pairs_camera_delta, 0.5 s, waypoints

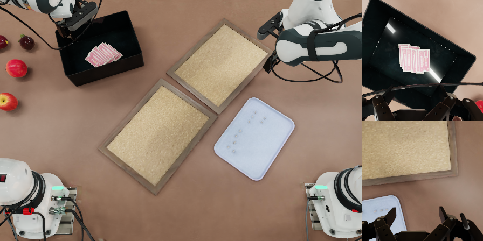R 356 -212 1024, 2 34 94, 74 -64 22, 89. L -386 -345 1054, -2 34 94, -67 70 -26, 89. Camera 1038, -1 -34 -94

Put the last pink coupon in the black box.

R: position x=+0 y=+0 z=+0 rotation rx=+0.0 ry=-0.1 rz=+0.0 grip=+1 | L: position x=+6 y=-9 z=-26 rotation rx=-0.3 ry=+1.5 rz=-1.0 grip=+1
